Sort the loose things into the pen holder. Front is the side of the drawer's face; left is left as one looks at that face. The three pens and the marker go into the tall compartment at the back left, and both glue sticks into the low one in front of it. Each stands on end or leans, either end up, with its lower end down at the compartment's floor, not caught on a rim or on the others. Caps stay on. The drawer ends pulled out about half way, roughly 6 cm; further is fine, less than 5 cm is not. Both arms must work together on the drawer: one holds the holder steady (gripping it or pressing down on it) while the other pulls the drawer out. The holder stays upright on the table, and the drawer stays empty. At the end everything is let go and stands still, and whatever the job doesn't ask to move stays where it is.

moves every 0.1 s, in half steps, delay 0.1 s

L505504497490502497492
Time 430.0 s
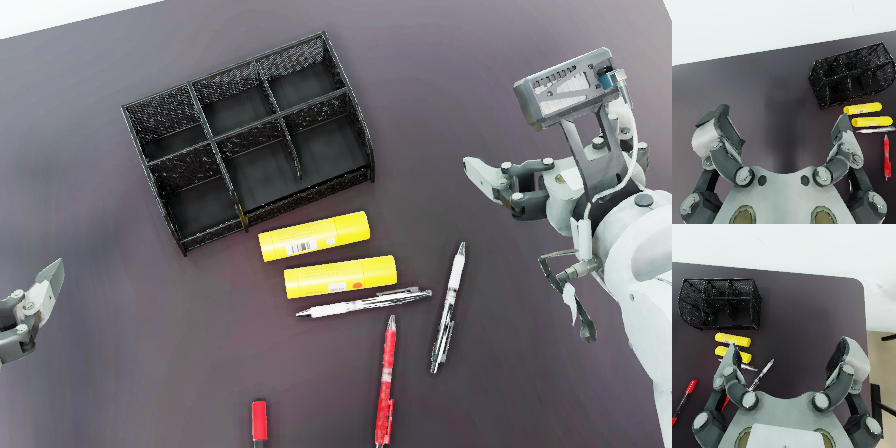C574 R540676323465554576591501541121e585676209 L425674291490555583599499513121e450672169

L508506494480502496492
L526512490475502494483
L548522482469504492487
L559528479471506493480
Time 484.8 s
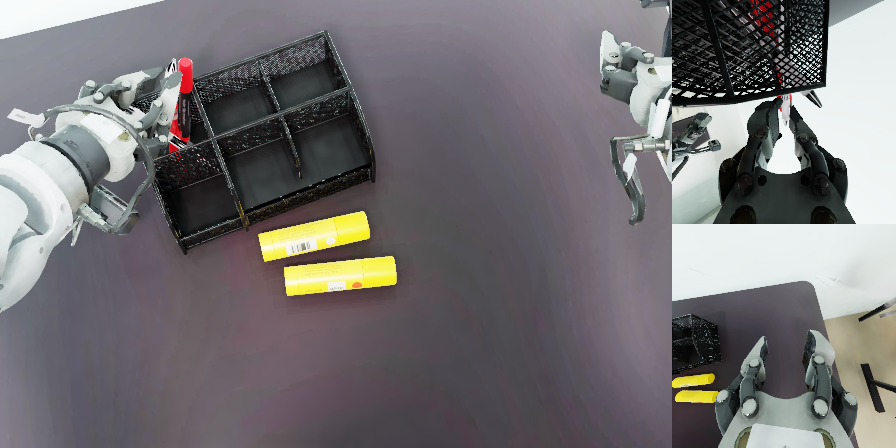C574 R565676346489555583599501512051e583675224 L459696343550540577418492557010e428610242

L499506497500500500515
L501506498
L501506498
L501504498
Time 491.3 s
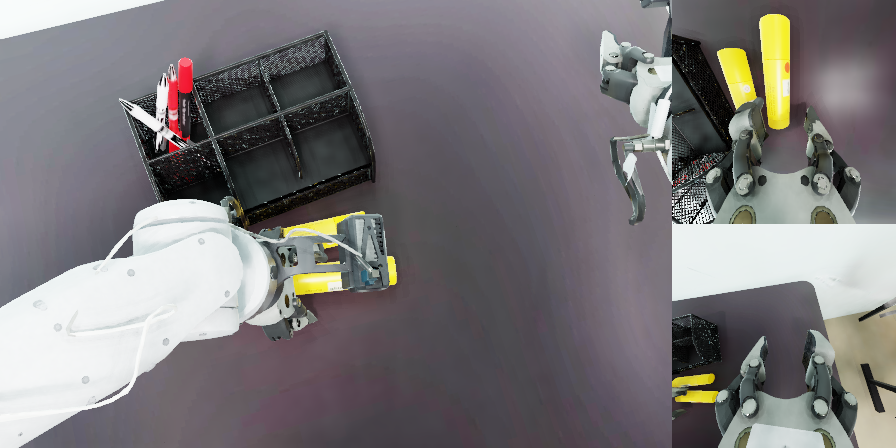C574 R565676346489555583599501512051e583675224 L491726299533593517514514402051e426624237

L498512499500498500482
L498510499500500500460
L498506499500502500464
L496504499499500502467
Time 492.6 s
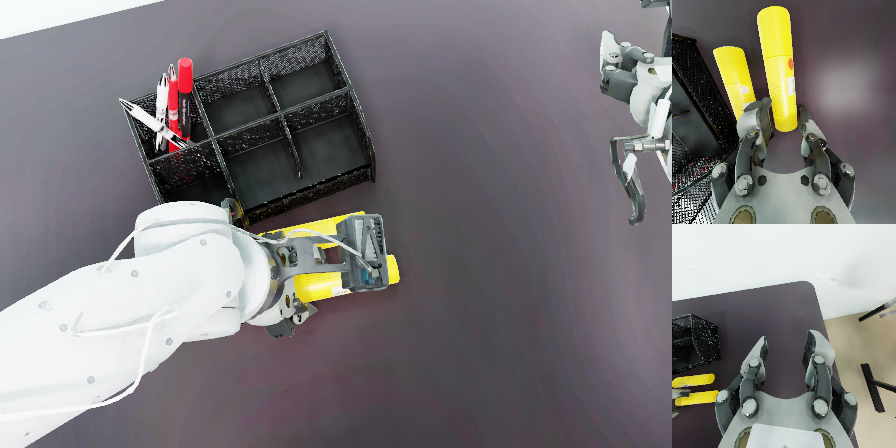C574 R565676346489555583599501512051e583675224 L491727299532593517514513402033e426623237

L478416516510512514490
L472404529517518524490
L471410533519520527490
L471420531518520529490e491454503
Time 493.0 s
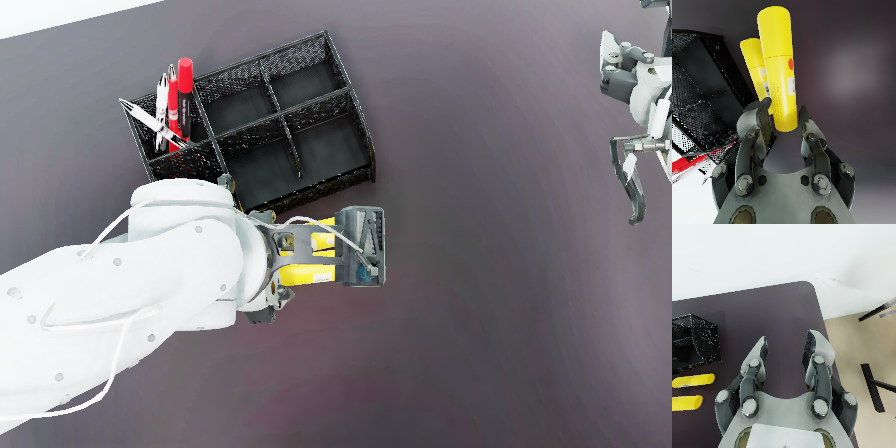C574 R565676346489555583599501512051e583675224 L486712301521595521503521402033e422614238

L467426531518520529490e493462502
L473426533519520527490
L468432536518520529490
L467438531518520529490
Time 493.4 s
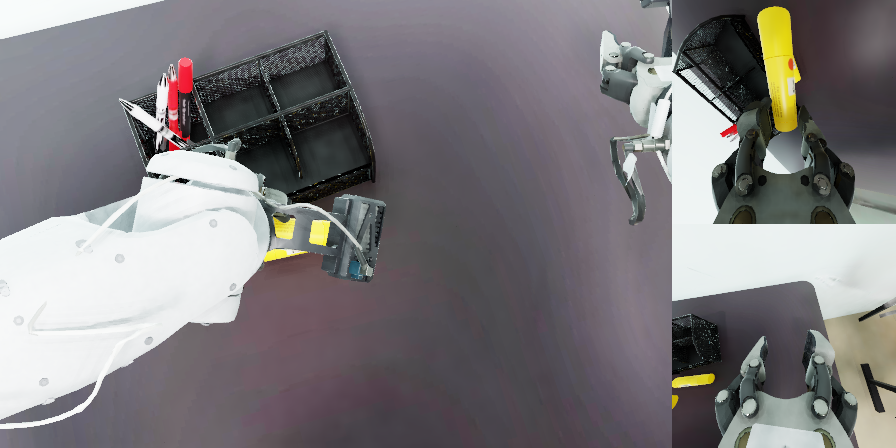C574 R565676346489555583599501512051e583675224 L479698307504595531482532407033e422605239

L469444530518520529490
L469446530518522529490
L469452530517522531490
L470454528517520531490
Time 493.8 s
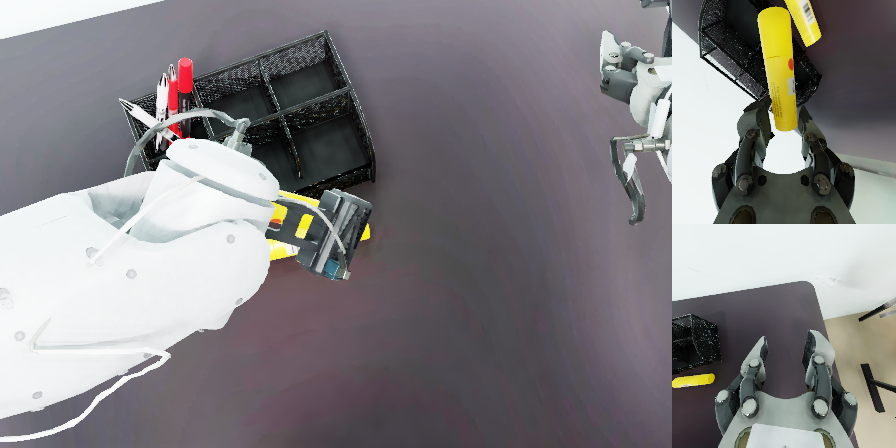C574 R565676346489555583599501512051e583675224 L471687314488588545458537417033e422596240

L472460527516520528490
L473464525516520528490
L476468522517520531490
L479472520517520531490
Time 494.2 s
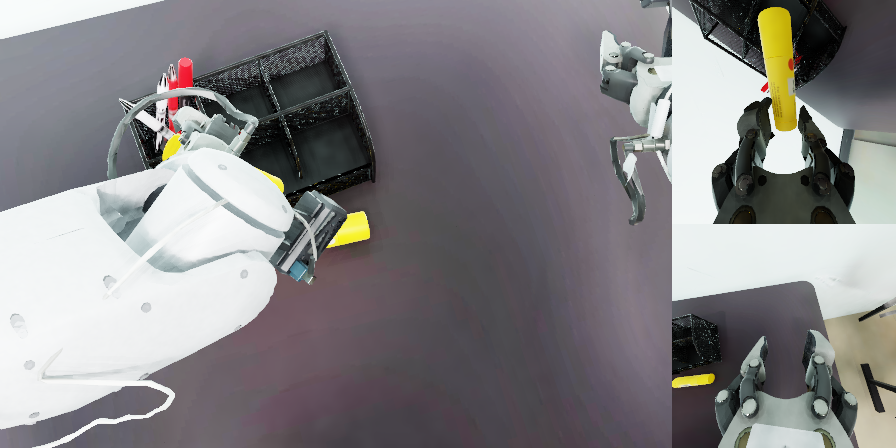C574 R565676346489555583599501512051e583675224 L466680319478580556441536427033e424592240

L482476517516522530490
L482480517516520530490
L487484513516520528490e521478507
L493488510516522528490e525478508
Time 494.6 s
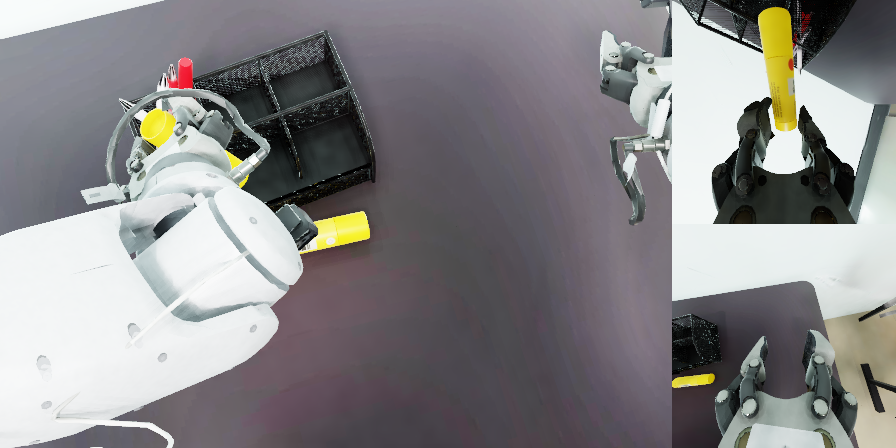C574 R565676346489555583599501512051e583675224 L462676323472567569424529441033e426589240

L495490509517522531490
L498494506517520531490
L504500499516520530490
L508506496516520530490
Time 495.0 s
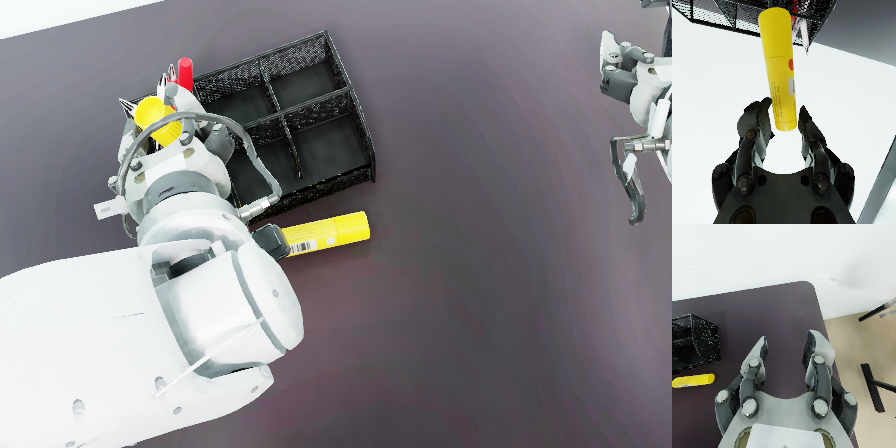C574 R565676346489555583599501512051e583675224 L461674325470550581411517457033e430588242

L511508493511516525490
L513510492508512520490
L514508494510512516490e530504510
L510508495506510513490e529502509
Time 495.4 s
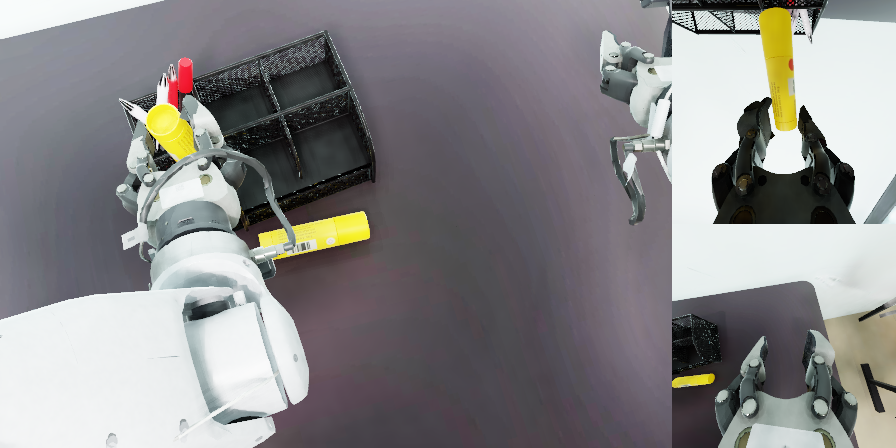C574 R565676346489555583599501512051e583675224 L464676323473537589405504469033e435590244

L503500499504506508490
L501496503
L501496503
L501496503
